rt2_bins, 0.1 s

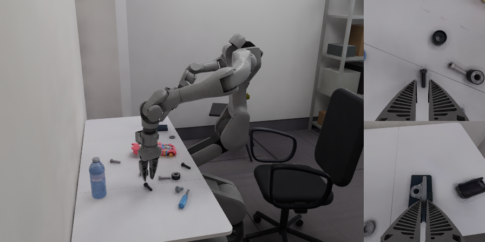R 402 -333 71, 53 0 -85, 0 -100 0, 9. L 502 428 64, 6 -11 -99, -86 -50 0, 29. Camera 485 1786 829, -10 -93 -34, -99 10 0

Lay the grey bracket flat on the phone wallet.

0 128 128 125 128 128 128 255 128 128 124 129 128 128 191
